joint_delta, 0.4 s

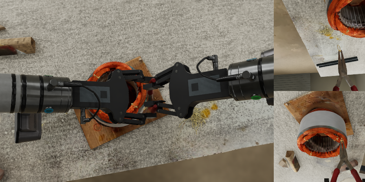R joints 54 83 -67 -91 -79 -101 -34, 329 -23 248, 6 83 -55, -100 4 -5, 23. L joints -49 -66 105 87 48 66 -306, 330 -14 230, -2 -91 -42, 100 -4 3, 57. Camera 215 13 777, 23 -2 -97, -8 -100 0

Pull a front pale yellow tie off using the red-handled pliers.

R234521640505567443332504 L244362632357588480453473
